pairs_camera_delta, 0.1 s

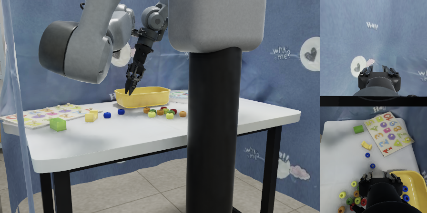R -126 -59 1103, -32 95 4, -46 -20 86, 41. L -375 -248 942, -90 -2 44, 43 -20 88, 39. Camera 268, 0 -98 -22

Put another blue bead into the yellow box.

R: position x=-7 y=+26 z=-18 rotation rx=-0.4 ry=-1.5 rz=+0.2 grip=+1 | L: position x=+0 y=+0 z=+0 rotation rx=-0.1 ry=+0.0 rz=+0.0 grip=+1
